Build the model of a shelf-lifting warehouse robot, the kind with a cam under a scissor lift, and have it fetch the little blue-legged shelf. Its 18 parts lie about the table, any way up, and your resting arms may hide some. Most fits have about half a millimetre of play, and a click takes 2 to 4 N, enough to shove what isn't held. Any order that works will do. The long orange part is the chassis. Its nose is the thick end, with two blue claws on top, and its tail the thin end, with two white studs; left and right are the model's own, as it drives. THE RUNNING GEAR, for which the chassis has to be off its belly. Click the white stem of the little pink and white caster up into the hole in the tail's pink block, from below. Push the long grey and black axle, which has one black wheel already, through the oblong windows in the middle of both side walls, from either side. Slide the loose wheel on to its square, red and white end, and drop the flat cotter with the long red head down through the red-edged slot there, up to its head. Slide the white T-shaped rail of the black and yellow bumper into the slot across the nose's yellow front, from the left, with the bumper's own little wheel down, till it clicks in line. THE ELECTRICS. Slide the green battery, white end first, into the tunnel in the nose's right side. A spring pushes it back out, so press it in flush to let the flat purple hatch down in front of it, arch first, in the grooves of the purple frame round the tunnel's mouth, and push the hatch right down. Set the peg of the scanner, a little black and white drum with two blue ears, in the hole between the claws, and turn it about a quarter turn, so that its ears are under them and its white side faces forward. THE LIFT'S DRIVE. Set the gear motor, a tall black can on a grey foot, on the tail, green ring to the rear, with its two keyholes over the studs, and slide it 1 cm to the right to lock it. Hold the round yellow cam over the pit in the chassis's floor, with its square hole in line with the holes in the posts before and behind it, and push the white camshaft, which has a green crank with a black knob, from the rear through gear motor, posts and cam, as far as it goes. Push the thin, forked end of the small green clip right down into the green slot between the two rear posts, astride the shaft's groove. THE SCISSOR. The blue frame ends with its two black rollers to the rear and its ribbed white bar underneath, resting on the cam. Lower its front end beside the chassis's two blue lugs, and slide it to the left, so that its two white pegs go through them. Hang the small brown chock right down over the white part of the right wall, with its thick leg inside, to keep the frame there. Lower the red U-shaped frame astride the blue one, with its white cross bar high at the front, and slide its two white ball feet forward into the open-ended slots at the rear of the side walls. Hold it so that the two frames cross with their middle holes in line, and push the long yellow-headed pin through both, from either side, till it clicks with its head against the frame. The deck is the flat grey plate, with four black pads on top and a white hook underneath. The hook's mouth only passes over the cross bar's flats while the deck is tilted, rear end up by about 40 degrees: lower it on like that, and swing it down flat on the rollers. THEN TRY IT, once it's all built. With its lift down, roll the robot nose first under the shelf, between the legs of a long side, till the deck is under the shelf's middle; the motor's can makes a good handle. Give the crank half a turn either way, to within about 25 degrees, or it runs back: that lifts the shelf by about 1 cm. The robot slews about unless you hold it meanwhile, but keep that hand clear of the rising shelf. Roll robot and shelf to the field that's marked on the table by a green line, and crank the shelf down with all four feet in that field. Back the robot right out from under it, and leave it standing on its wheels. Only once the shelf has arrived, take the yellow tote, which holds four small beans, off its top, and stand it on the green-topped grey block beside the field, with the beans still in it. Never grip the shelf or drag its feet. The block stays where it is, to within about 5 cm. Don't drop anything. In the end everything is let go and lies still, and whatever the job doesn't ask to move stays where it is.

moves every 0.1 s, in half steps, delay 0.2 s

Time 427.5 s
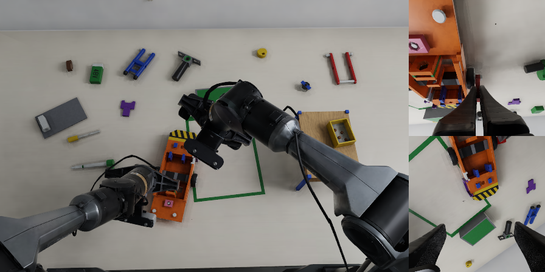C566 R500672334479594528416468544094 L466700317509586549402500519006

L498506496499502502496
L497508493
L497508493
L497508493
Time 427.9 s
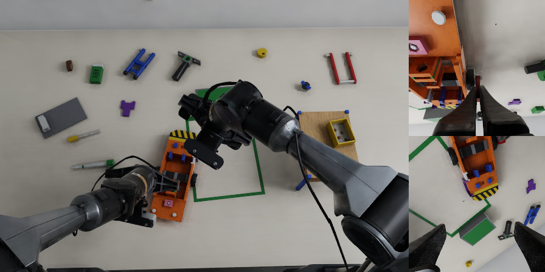C566 R500672334479594528416468544094 L466701317510586550402500519005

L497508493
L497508493
L497508493
L497508493
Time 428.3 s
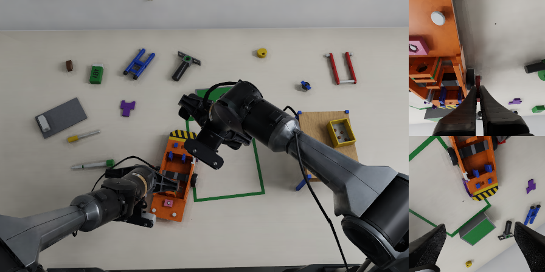C566 R500672334479594528416468544094 L466701317510586550402500520005

L500500500500500500496
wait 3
L502496501
L504490500
L504490500500502500514
L503492502500500500513
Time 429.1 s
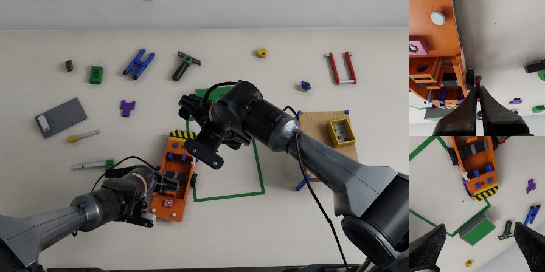C566 R500672334479594528416468544094 L466701317510586550402500520006

L503492502501500498510
L504490505
L504490505
L504490505
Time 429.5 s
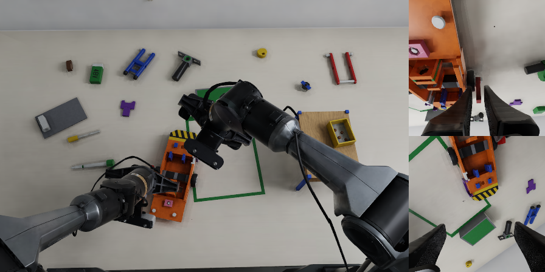C566 R500672334479594528416468544094 L466701316510587549402499521017

L503486502
L502482501
L500462488
L498444477
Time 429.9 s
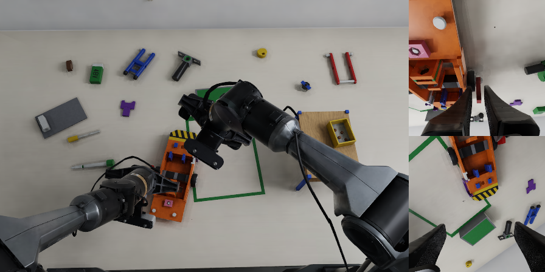C566 R500672334479594528416468544094 L466701316510587549402500521018

L494452487500490496500
L491472504499480494500
L494482522498470487500
L496480533501466484500
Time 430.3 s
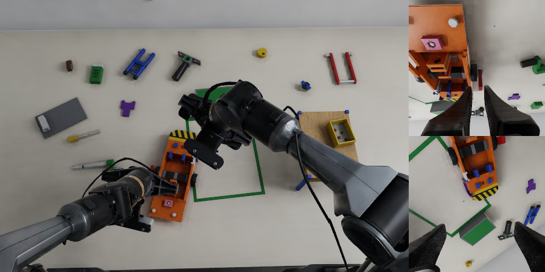C566 R500672334479594528416468544094 L466695313511587549402502519018

L495482539498458480500
L493486542497454479500
L490488543495452478500
L487488544495452478500
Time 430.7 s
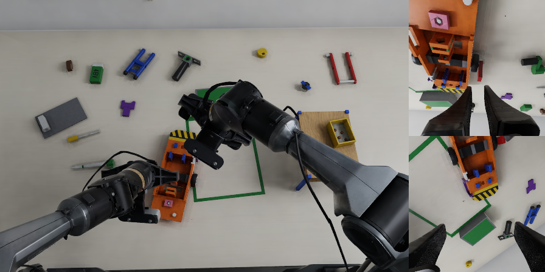C566 R500672334479594528416468544095 L467692317511586550401511503018

L487488544496452476500
L487488544498452477500
L487488544498452477500
L485488543496452476500
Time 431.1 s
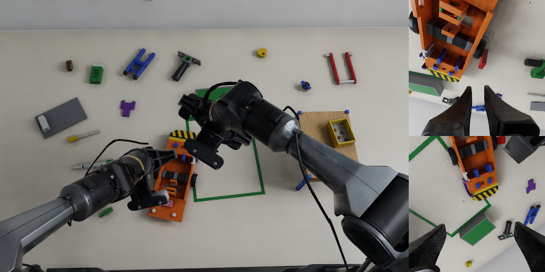C566 R500672334479594528416468544095 L466690324509586551405523479018

L484488544496452476507
L483488543496452476507
L483488543496452476507
L481488542497452475500
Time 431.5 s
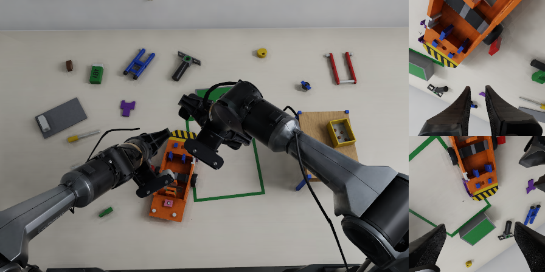C566 R500672334479594528416468544095 L464689330507586551416533456022

L481488542497452475505
L480488544497452475500
L480488544497452475505
L478486543497452475500
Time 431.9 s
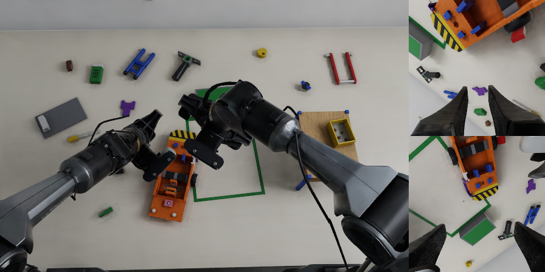C566 R500672334479594528416468544095 L462687336506586551434542438029

L476488542497452475505
L475488544497452475500
L475490544498452473505
L475490544498452473500
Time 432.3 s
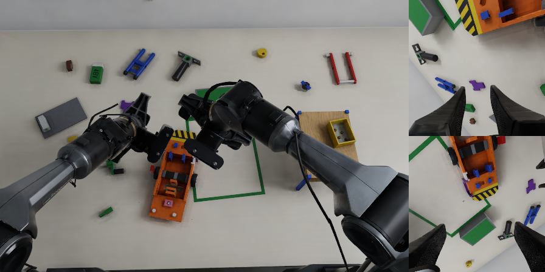C566 R500672334479594528416468544095 L459686343505585552457548424035

L474492545498454473506
L473494547498454473500
L473496547498454473506
L472498549498452473500
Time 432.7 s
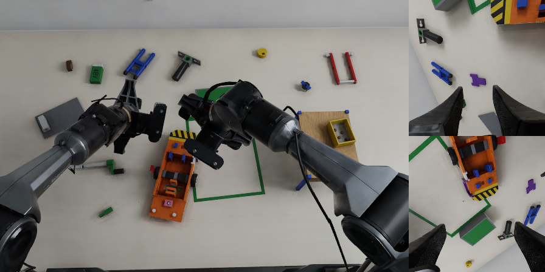C566 R500672334479594528416468544095 L456685349504585552483552416042

L471500550497452475506
L471502550497452475505
L468506551496452472507
L468506551496454472505
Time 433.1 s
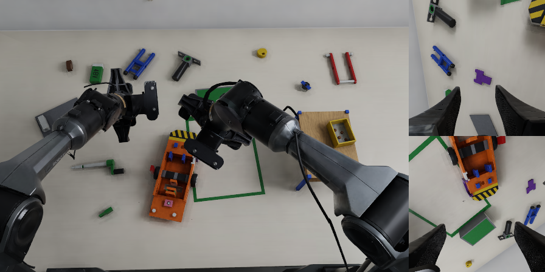C566 R500672334479594528416468544095 L452685357503586552511551415049

L467508550498454473500
L467508550498454473500
L464508551498452473500
L462508550498452473500
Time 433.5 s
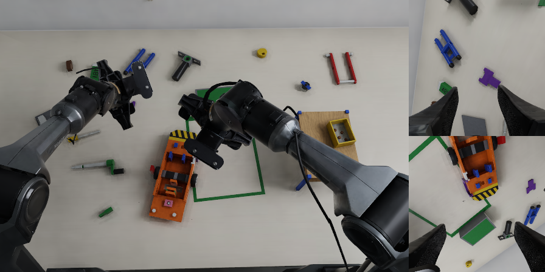C566 R500672334479594528416468544095 L448688364503586551537546420055

L461510549498454473500
L461510549499454471500
L459512547499454471500
L457512546499454471500
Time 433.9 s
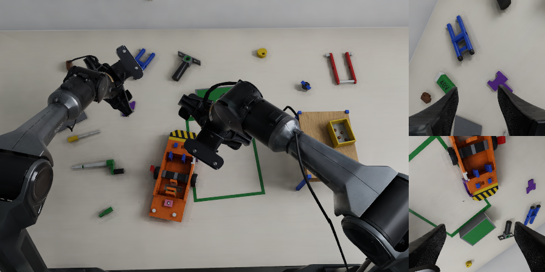C566 R500672334479594528416468544095 L443690372502586550561539431055

L457512544499454471500
L455512543499454471500
L455512543499454471500
L452512543499454471500
